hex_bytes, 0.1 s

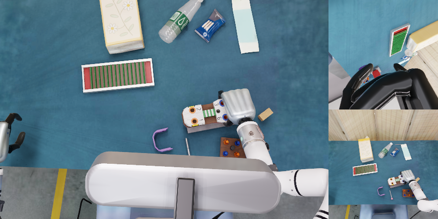R 189 1015 188, -45 89 -9, -17 1 99, 75, tips -28 89 128, -40 149 140, -43 79 92, -54 79 74, -68 84 61. L -414 930 127, 62 67 40, -7 -46 88, 34, tips 32 93 120, 53 124 136, 49 78 87, 63 78 74, 72 83 55. Camera 1117, 0 98 19, 100 0 0

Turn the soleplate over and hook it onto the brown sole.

8148008097F87FC8027848008008008008008008008008008008008008008008008008008008008008009BB800800800800800800800800800800800800800800800
